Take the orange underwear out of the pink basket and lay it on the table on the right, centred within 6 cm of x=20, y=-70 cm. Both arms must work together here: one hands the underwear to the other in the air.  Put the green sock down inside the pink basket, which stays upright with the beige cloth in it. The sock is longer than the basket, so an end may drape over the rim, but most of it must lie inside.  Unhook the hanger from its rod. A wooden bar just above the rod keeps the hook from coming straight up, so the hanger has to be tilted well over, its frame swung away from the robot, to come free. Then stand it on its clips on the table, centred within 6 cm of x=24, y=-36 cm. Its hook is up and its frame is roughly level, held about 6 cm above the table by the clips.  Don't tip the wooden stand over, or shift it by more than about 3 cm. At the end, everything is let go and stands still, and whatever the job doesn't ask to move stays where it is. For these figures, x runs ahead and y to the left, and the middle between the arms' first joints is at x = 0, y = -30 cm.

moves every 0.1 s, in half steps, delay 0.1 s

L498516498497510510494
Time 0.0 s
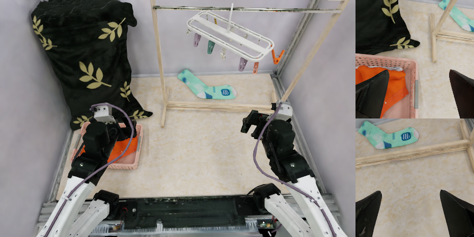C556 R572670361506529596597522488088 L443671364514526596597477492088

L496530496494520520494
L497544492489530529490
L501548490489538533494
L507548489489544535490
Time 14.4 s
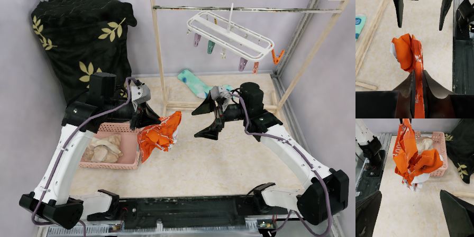C556 R508655348401510495495503600088 L482643346593535512513499401009

R442504521500510500500
R442496517502508502500
R450488522504510504500
R448484520504510504500
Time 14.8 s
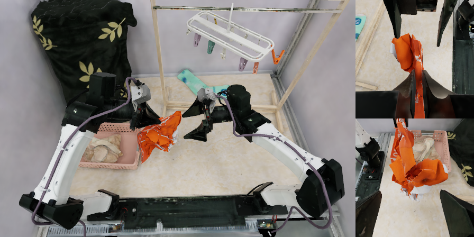C556 R501658348401512495496505600088 L482643346593535512513499401009

R459488515504508504500
R467490515502508504500
R470488518504508504500
R469488515504506504500
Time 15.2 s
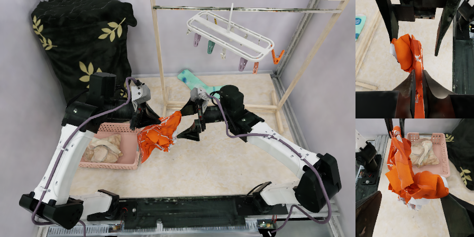C556 R495657349401512497498504600088 L482643346593535512513499401009

R469488513504504504500
R473488512
R475488510
R473488510
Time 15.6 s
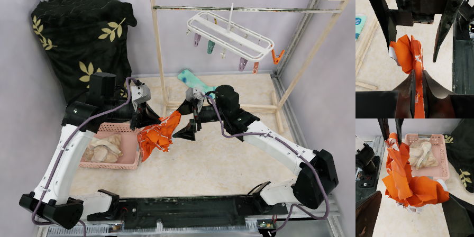C556 R491658349401512497498504600088 L482643346593535512513499401009

R477488510
R481488510502504504460
R487488509502504504460
R489486507502504504460
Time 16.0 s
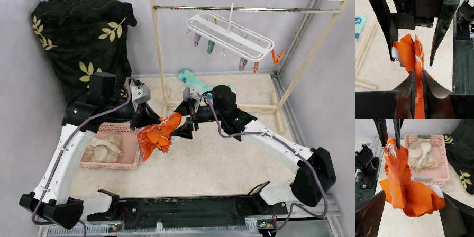C556 R490658349401512498498504600064 L482643346593535512513499401009

R491488507502502504460
R493488509502504504460 L500498496
R493488511504504504460 L501498494
R493488511504504504460 L501498492
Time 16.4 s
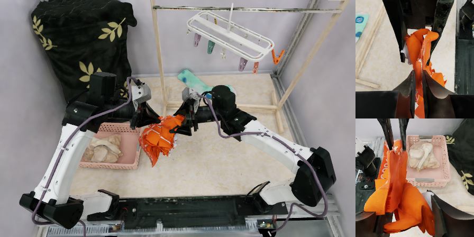C556 R489658349401512497497505600047 L482643347592535514515500401009

R495488510504504504460 L501498492
R497488508504504504490 L503498492
R497490508506504503490 L503498490
R497490506506502503490 L503498490
